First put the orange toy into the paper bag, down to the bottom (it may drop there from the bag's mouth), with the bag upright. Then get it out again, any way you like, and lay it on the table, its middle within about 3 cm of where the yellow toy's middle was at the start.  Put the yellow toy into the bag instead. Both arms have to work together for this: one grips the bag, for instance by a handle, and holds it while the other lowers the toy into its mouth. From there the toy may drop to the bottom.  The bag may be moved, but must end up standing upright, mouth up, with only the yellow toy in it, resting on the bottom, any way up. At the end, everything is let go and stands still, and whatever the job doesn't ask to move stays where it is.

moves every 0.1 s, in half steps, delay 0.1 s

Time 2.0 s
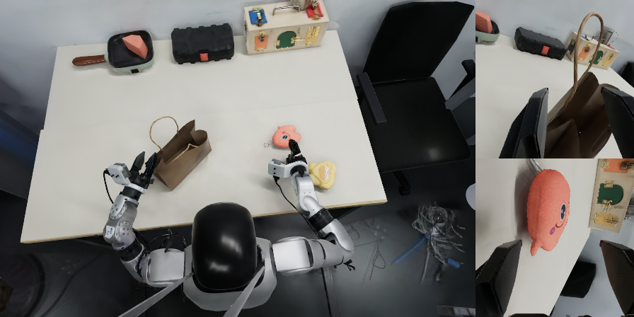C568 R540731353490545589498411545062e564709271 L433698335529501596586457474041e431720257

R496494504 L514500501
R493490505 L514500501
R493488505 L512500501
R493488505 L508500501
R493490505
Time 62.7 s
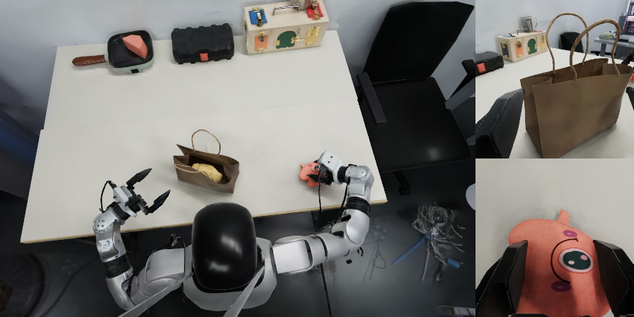C568 R559738336435564540553501585050e569698277 L443698314574494567567498426080e425713241

R517502488
R517502488
R513502489
R509502493
R507502495
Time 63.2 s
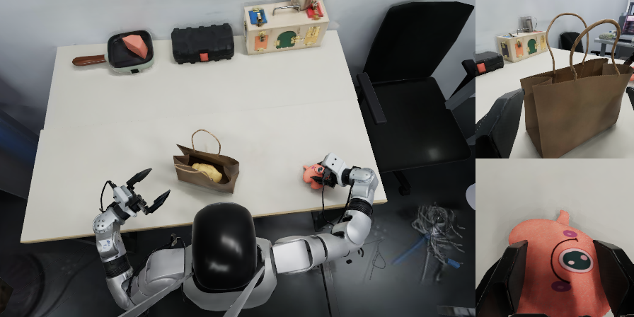C568 R561738335435564540553501585050e569698277 L443698314574494567567498426080e425713241

R505502494
R504502496
R502502496
hold
hold
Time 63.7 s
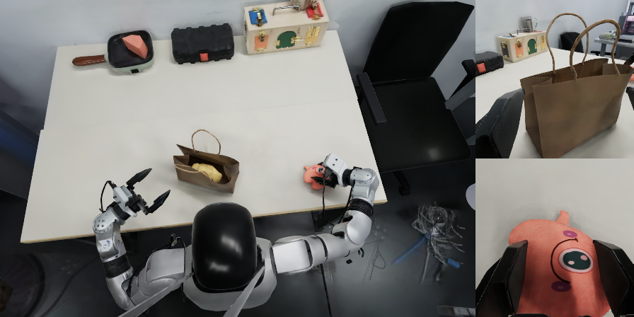C568 R561738334435564540554502584050e569698277 L443698314574494567567498426080e425713241

hold
hold
R500484500
R500466500
R502448498502500500531
R504436498504500500531
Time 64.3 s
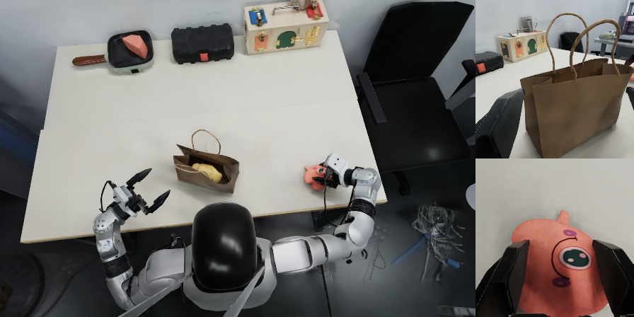C568 R562734333435565539554503584063e570695275 L443698314574494567567498426080e425713241

R515422493504500502518
R521414488
R515440491
R504470498
R498488504
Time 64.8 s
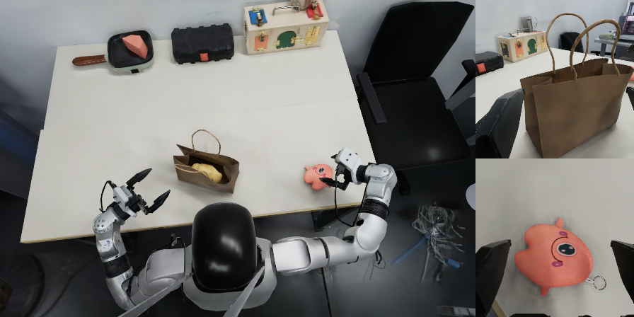C568 R566721331435565540554502584080e573688273 L443698314574494567567498426080e425713241

R500492502
R502494502
R502494502
R502496502
hold
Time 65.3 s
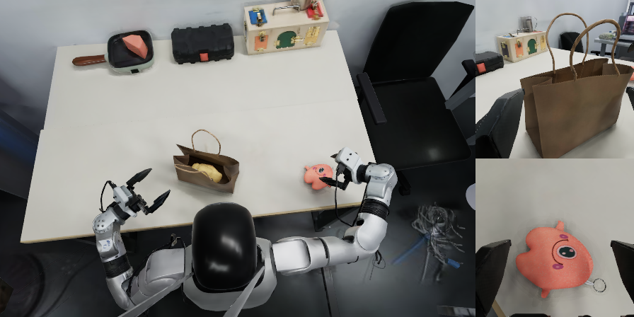C568 R566721331435564540554502584080e573688273 L443698314574494567567498426080e425713241

hold
hold
hold
hold
hold
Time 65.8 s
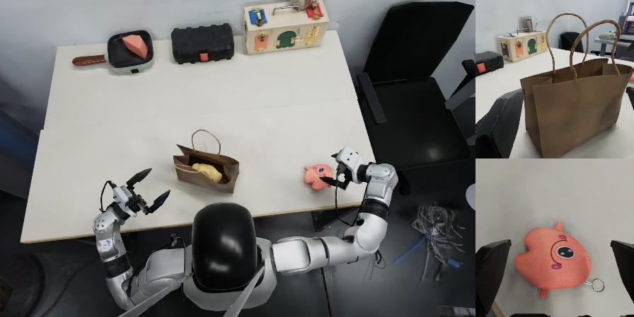C568 R566720332435564541554502584080e573688273 L443698314574494567567498426080e425713241

hold
hold
hold
hold
hold
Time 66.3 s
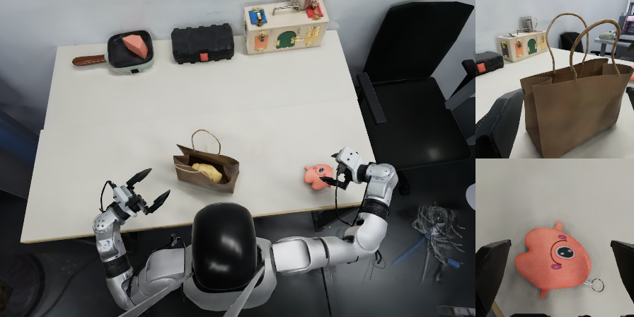C568 R566720332435564541554502584080e573688273 L443698314574494567567498426080e425713241

hold
hold
hold
hold
hold
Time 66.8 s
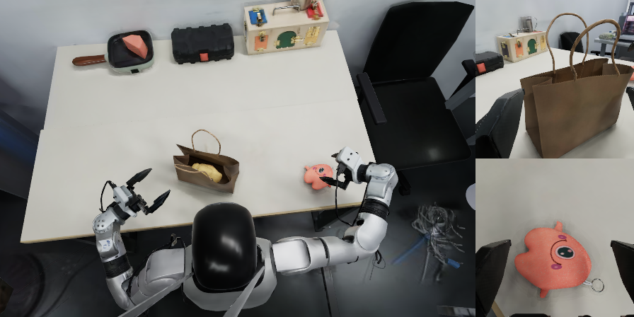C568 R566720332435564541554502584080e573688273 L443698314574494567567498426080e425713241

done
